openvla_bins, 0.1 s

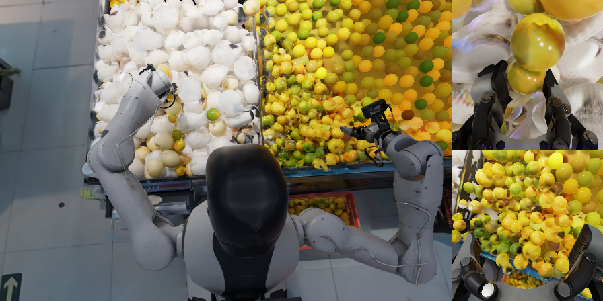R 459 -110 919, -35 -54 76, 90 -43 10, 121. L -253 -254 1154, -2 -8 100, 82 -57 -3, 42. Camera 1172, -1 -29 -96

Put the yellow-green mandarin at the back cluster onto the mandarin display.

128 128 128 128 128 128 255 128 127 127 128 128 128 53
